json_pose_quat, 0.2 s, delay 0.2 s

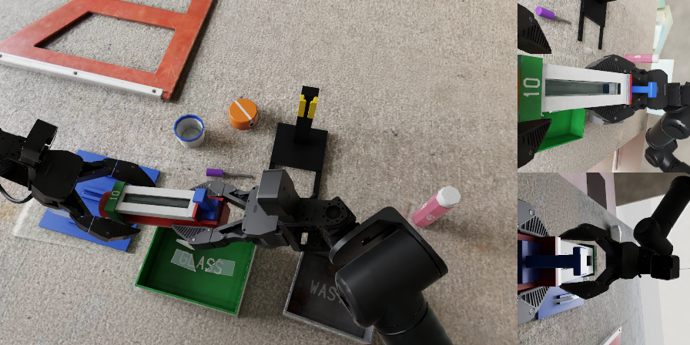R 327 163 137, -8 93 -35, 99 5 -9, 52. L 323 237 112, 2 -89 -46, -99 -7 9, 79. Camera 157 -5 761, 40 10 -91, 25 -97 0
{"right": {"position": [0.327, 0.163, 0.137], "rotation": [0.436, -0.584, -0.580, -0.364], "gripper": 0.052}, "left": {"position": [0.323, 0.237, 0.112], "rotation": [0.383, 0.641, -0.563, 0.354], "gripper": 0.079}}

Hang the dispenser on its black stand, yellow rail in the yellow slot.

{"right": {"rotation": [0.437, -0.584, -0.580, -0.364], "gripper": 0.038}, "left": {"position": [0.325, 0.196, 0.124], "rotation": [0.331, 0.666, -0.598, 0.297], "gripper": 0.076}}
